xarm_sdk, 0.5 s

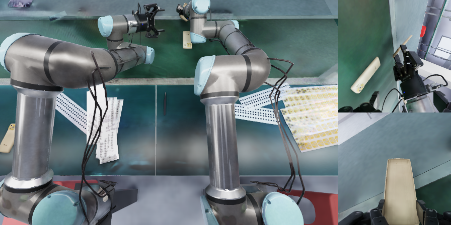R 1007 -83 57, 68 16 -71, -23 -88 -42, 54. L 845 35 157, 53 -79 -32, 50 -2 87, 87. Camera 76 0 769, 39 1 -92, 1 -100 -1
right.set_servo_cartesian([1007.1, -82.8, 56.9, -149.3, -34.2, -33.4])
right.set_gripper_position(526)
left.set_servo_cartesian([844.8, 35.3, 156.9, 110.4, 22.6, 41.9])
left.set_gripper_position(849)

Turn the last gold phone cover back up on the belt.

right.set_servo_cartesian([903.0, -33.7, 130.5, -119.3, -0.5, -50.3])
right.set_gripper_position(132)
left.set_servo_cartesian([844.7, 35.2, 156.9, 110.3, 22.5, 41.8])
left.set_gripper_position(850)
